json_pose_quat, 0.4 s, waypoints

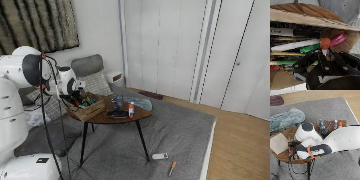R 602 355 64, 36 21 -91, 11 96 26, 21. Camera -95 -448 597, 83 37 -41, 40 -92 -1
{"arm": {"position": [0.602, 0.355, 0.064], "rotation": [0.175, 0.079, 0.974, 0.121], "gripper": 0.021}}

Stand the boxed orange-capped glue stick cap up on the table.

{"arm": {"position": [0.591, 0.326, 0.141], "rotation": [0.154, 0.109, 0.973, 0.134], "gripper": 0.000}}
